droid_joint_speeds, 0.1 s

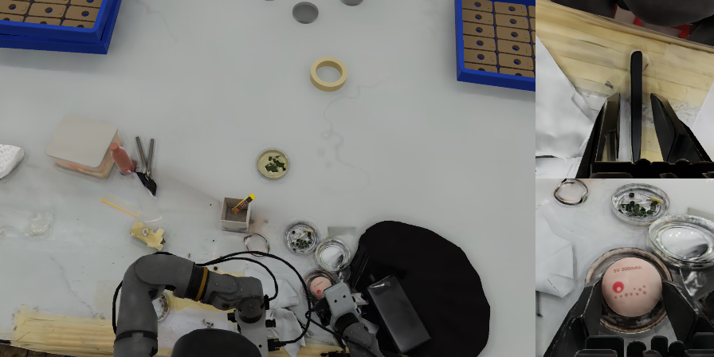R joints 12 -57 24 -17 41 6 5, 241 -164 17, 70 42 -58, 52 -85 1, 50. L joints -77 26 -96 -12 -5 10 -67, 126 -21 12, -36 -9 -93, -23 97 0, 26. Camera 39 -40 1030, 42 2 -91, 11 -99 2

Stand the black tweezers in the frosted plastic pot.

[0.00, 0.00, 0.00, 0.00, 0.00, 0.00, 0.00, 0.44, 0.00, 0.00, 0.00, 0.00, 0.00, 0.00, 0.00, 0.69]
